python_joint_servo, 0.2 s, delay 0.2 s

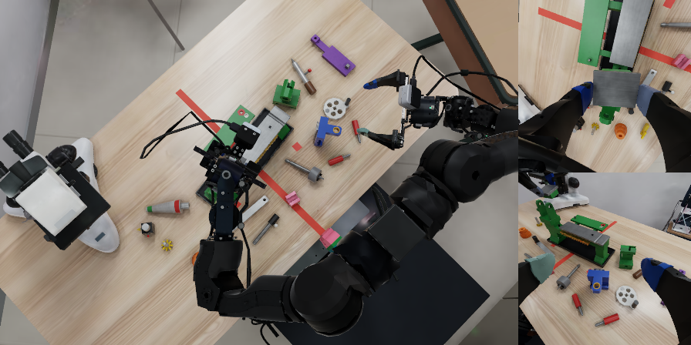R joints -54 63 8 94 33 23 48, 215 -227 217, 76 60 -24, 62 -78 0, 100. L joints -52 -34 53 96 -50 -24 76, 330 68 209, 25 -28 -93, -94 -30 -16, 48. Camera 67 239 1402, 17 -16 -97, -69 -72 0
right.servo_j([-0.950, 1.103, 0.138, 1.634, 0.583, 0.402, 0.841])
right.gripper.move(0.100)
left.servo_j([-0.900, -0.589, 0.921, 1.668, -0.865, -0.413, 1.335])
left.gripper.move(0.048)

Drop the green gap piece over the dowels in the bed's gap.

left.servo_j([-0.908, -0.495, 1.000, 1.370, -0.811, -0.626, 1.180])
left.gripper.move(0.036)
